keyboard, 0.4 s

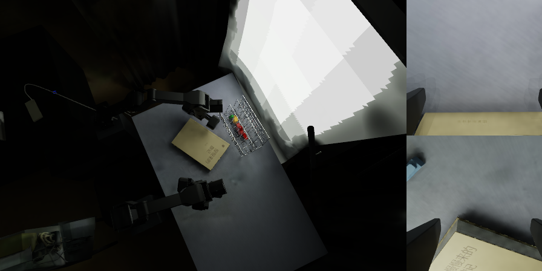R -14 1099 82, 4 95 30, -99 0 13, 69. L -15 1163 408, 5 100 2, 82 -2 -58, 85. Camera 1193, -1 96 27, 100 1 0

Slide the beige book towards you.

R> x1 L> a5 f6 s8 j1
